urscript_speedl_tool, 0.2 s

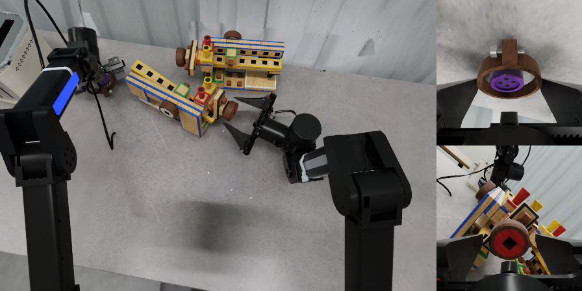R 39 627 341, -87 0 49, 36 -67 65, 71. L -354 717 500, -21 88 42, -90 -1 -43, 80. Camera 757, 0 93 37, 100 0 0

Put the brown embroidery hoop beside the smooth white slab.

speedl(in_tool([0.000, 0.000, 0.000, 0.00, 0.00, 0.00]), a=5) # right
rq_move(56) # right
speedl(in_tool([0.015, 0.057, -0.046, 0.48, 0.02, 0.84]), a=5) # left
rq_move(148) # left
